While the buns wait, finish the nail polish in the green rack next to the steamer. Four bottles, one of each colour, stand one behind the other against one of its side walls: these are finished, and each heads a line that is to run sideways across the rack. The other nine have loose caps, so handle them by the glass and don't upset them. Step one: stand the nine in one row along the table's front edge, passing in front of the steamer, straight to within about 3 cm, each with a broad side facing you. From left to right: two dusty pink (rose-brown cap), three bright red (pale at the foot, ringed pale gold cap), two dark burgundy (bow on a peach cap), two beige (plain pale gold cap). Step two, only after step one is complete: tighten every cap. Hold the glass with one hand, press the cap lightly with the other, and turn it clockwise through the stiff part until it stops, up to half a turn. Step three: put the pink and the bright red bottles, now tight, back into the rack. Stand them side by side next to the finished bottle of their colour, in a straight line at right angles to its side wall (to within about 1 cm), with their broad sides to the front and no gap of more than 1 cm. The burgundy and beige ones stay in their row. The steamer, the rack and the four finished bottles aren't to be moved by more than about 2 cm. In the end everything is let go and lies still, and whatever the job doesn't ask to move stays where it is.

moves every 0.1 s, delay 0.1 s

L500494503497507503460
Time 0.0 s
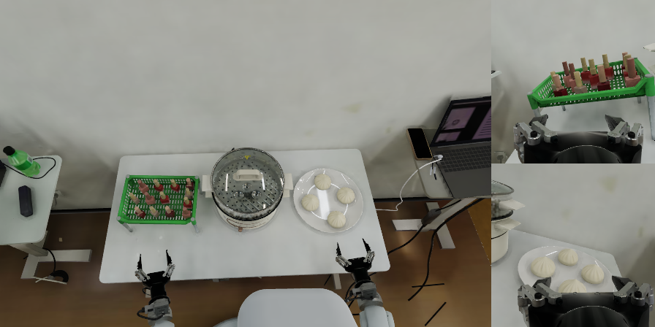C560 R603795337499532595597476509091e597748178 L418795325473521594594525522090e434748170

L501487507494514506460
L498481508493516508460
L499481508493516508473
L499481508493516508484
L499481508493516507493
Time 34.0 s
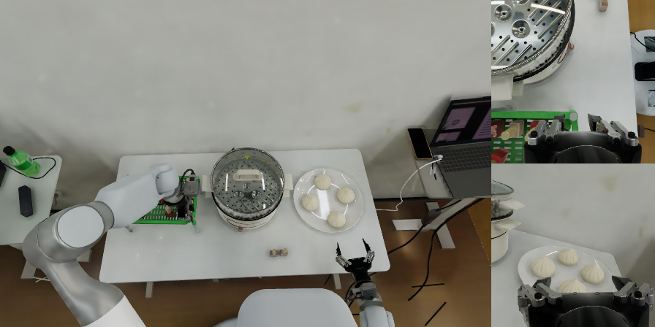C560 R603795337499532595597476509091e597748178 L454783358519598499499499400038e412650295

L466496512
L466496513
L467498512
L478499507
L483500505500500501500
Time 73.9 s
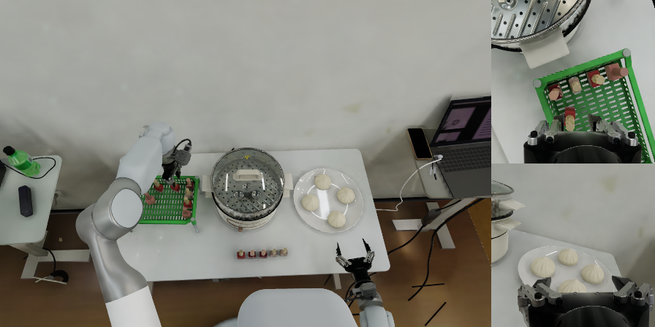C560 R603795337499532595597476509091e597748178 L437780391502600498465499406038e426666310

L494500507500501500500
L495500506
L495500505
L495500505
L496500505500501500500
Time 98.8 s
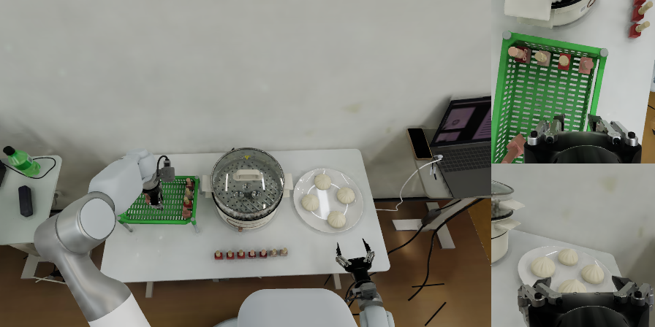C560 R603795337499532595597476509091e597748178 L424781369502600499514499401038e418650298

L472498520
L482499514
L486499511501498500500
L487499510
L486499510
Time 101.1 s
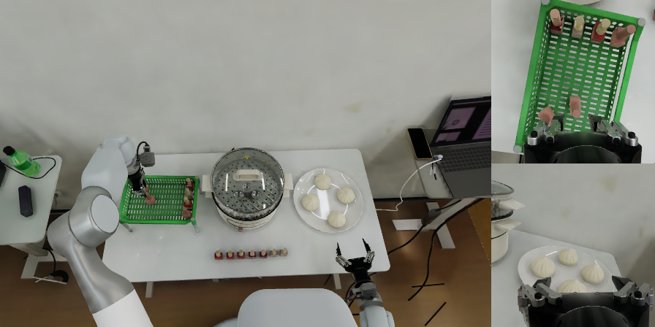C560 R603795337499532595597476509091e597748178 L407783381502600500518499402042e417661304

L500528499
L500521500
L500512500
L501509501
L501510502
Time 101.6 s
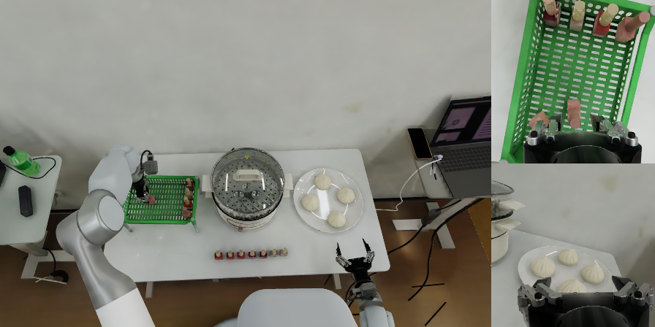C560 R603795337499532595597476509091e597748178 L407794380502600500518499402045e417668306

L501511501
L501509501
L501507501
L501507501
L500508501
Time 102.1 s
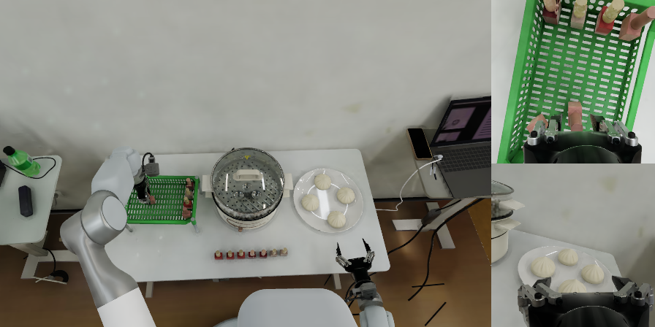C560 R603795337499532595597476509091e597748178 L407799380502600500518499402045e417671307

L501507501
L501504501
hold
hold
hold
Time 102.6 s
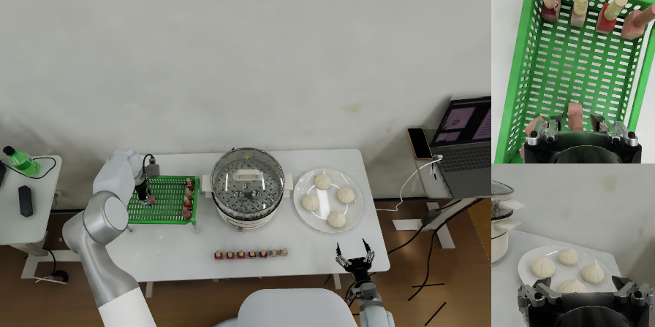C560 R603795337499532595597476509091e597748178 L407801380502600500518499402045e417672308

L501500501500500500471
L500500501500500500471
L500500500500500500479
L500500499500500500494
L500500499500500500495
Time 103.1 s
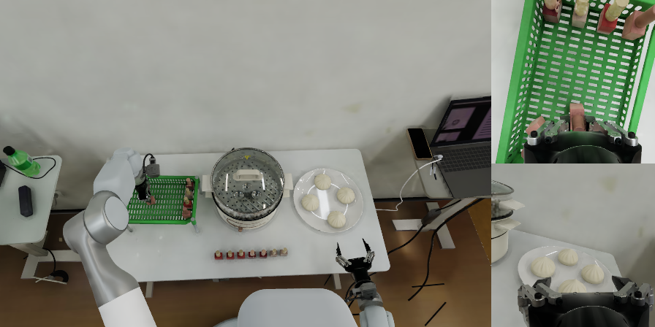C560 R603795337499532595597476509091e597748178 L407801381502600500518499402021e417672308

L500500500500500500495
L499500500500500500495
L499486500500500501505
L499471500
L500455502
L501449500
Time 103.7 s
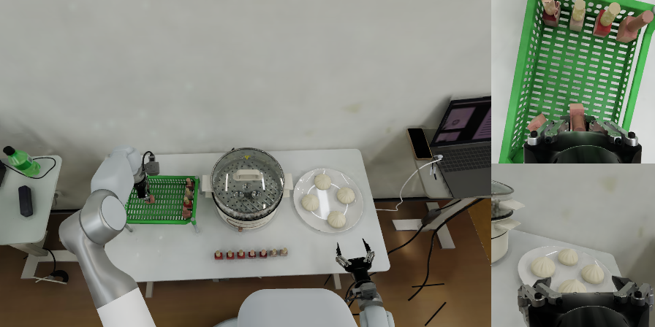C560 R603795337499532595597476509091e597748178 L408794380502600499518499402021e417667306

L511462491
L520477483500501500500
L522488479
L522494479
L525500477500501500500e495484488
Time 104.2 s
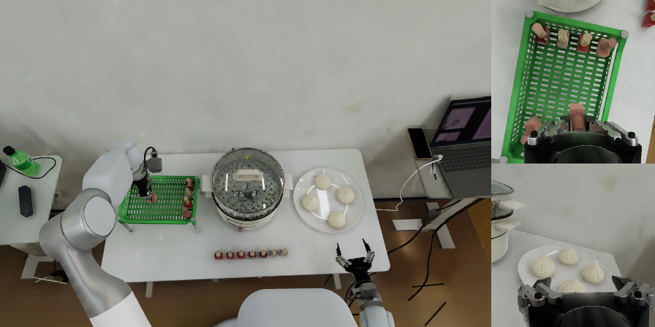C560 R603795337499532595597476509091e597748178 L415780374502600499517499401021e417654300

L527503476e495488489
L528502477500502499500
L528501476
L527502476
L527503476500502500500
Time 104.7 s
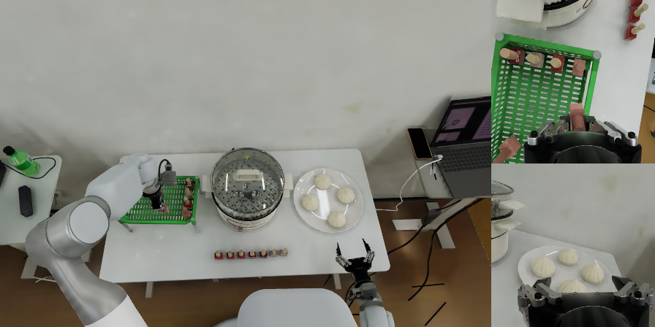C560 R603795337499532595597476509091e597748178 L428782363502600499516499401021e416648295

L528503476
L528502477
L526506478
L526511478500502500500
L525512478
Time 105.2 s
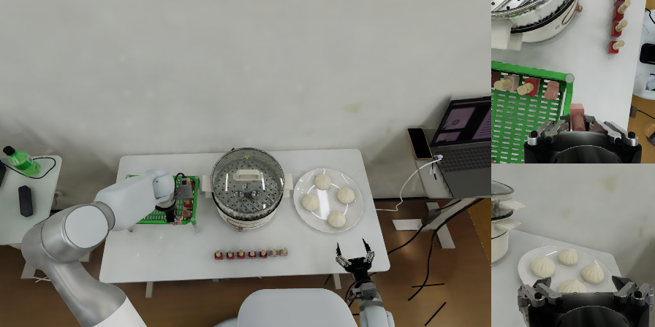C560 R603795337499532595597476509091e597748178 L441785352502600500514500401021e417645294

L523518479
L521524480
L519525480499502500500
L518526482
L517528484e515512516
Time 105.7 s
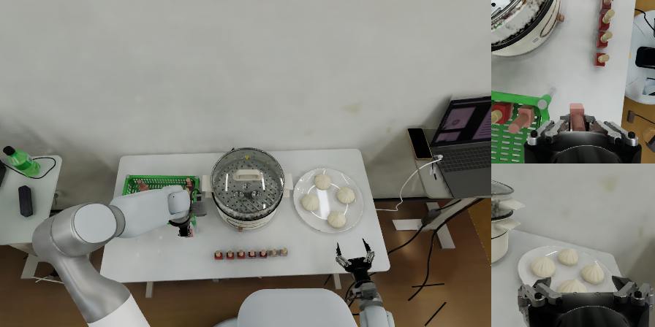C560 R603795337499532595597476509091e597748178 L452795344502600500512500401021e419648298

L516528483e518511516
L515528484499502501500
L515529483
L516527484
L515529484499501500500
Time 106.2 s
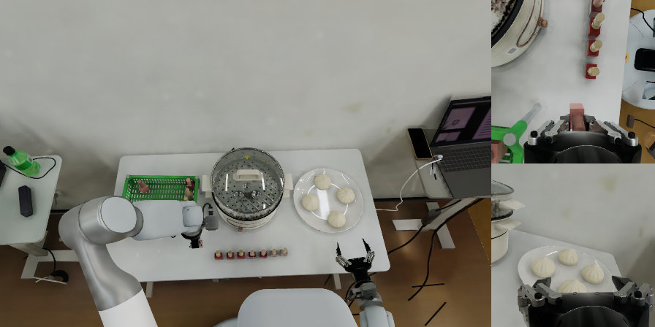C560 R603795337499532595597476509091e597748178 L460808337502600500510500401021e425655305

L514530486
L512529487499501500500
L507518493
L503515497
L502515501e507511506
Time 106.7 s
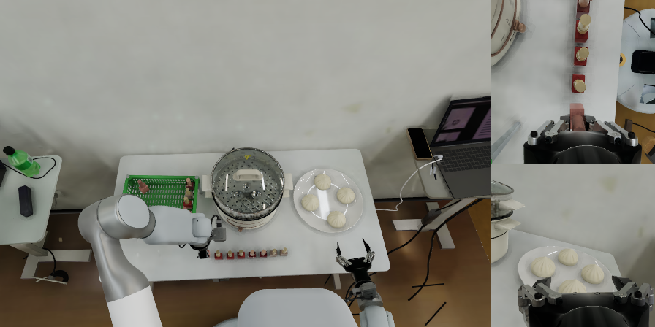C560 R603795337499532595597476509091e597748178 L465820331502600499509499400021e429665311

L502516499e507512506
L500514500
L499511500
L500509500
L500508500
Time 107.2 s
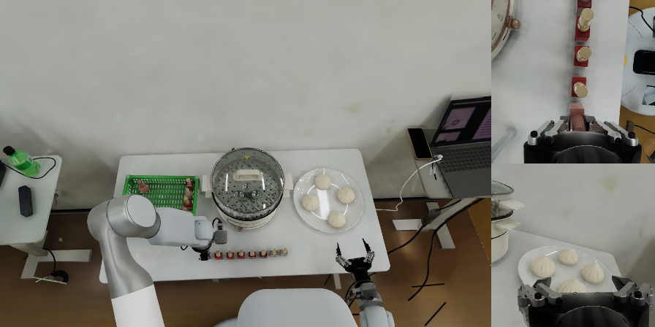C560 R603795337499532595597476509091e597748178 L466827331502600499509499400021e430670313

L501508500
L501508501
L501507501
L500504501
hold
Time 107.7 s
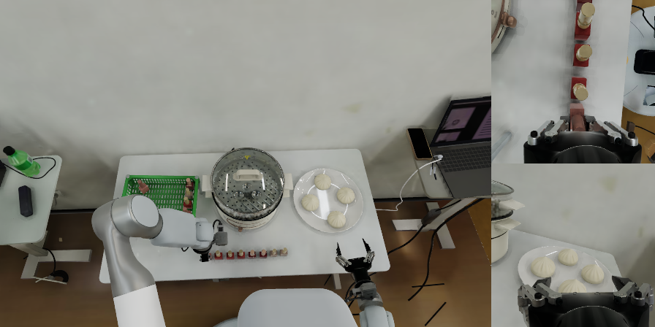C560 R603795337499532595597476509091e597748178 L466830330502600499509499400021e431673314

hold
hold
L500500501501501500518
L500500501501501500518
L500500499500500500514
hold
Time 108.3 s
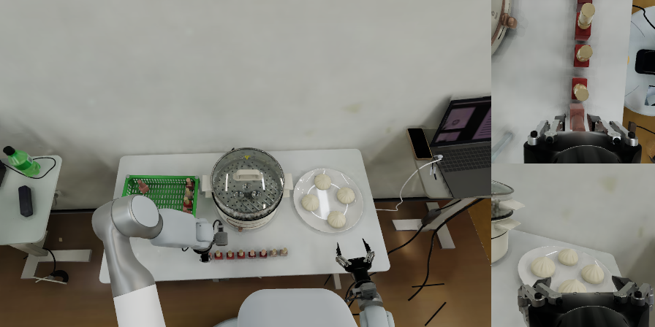C560 R603795337499532595597476509091e597748178 L466830331502600500508499400036e431673314

hold
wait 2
L489484500
L478467500
L473455507500498500500
L475452510500497500500
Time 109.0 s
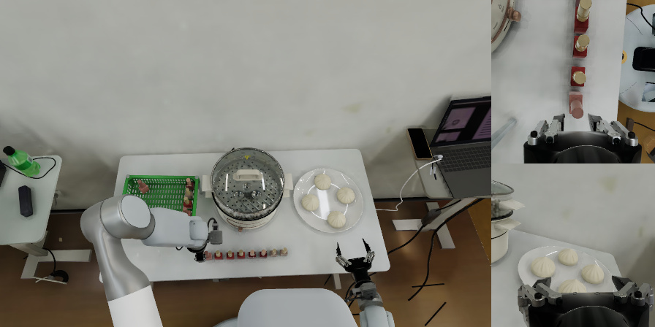C560 R603795337499532595597476509091e597748178 L461822330502600499509498400038e427666310

L480451518501494500500
L484451523501490500500
L486451528502489500500
L486452532502489500500
L483456534501488500500e506473485
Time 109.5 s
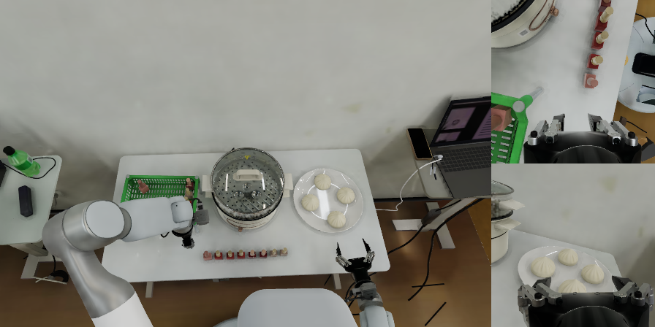C560 R603795337499532595597476509091e597748178 L452799338502600498523498403038e421649299

L479459538502488501500e511477489
L475470537502490501500
L475481533501492501500
L475487528501492501500
L474492528501492500500e507502505
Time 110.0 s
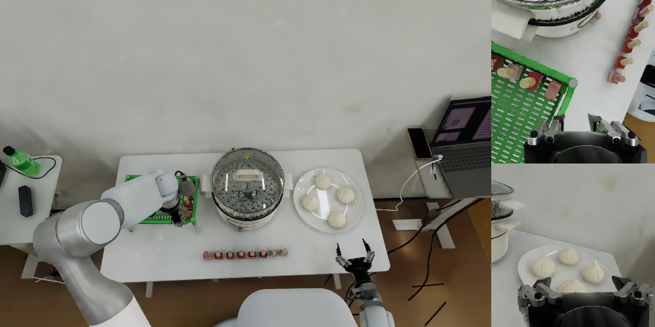C560 R603795337499532595597476509091e597748178 L441784354502600500540499408038e423642296

L473496527500492500500e508505508
L470498528500492501500
L472498528501492501500
L471498528501492501500
L473498526500492500500
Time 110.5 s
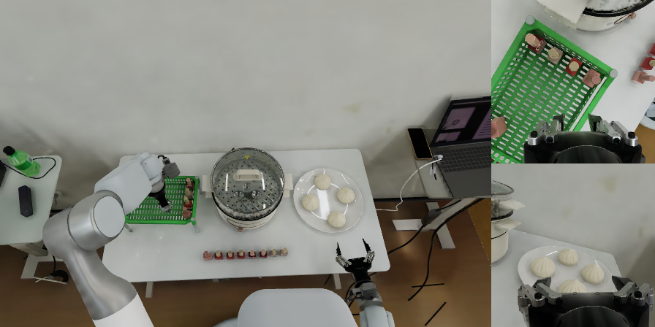C560 R603795337499532595597476509091e597748178 L428782367502600500552499414038e424646299

L472498527500491500500
L471498528501491500500e505517512
L471498528501492500500e507518513
L470498527500493501500
L471498528501492501500
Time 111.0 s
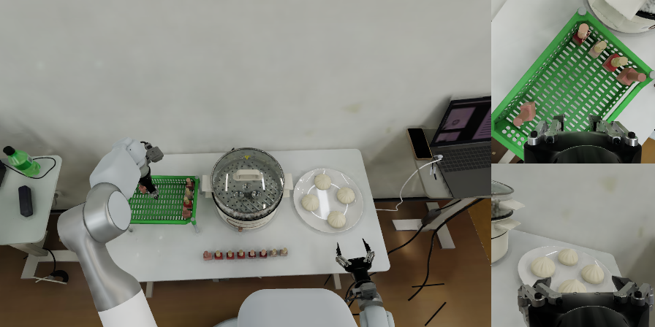C560 R603795337499532595597476509091e597748178 L414781379503600500564498423038e425655305

L474498526501493501500
L483499517500495501500
L485499514500496501500
L487499513500497500500
L486499513501497500500
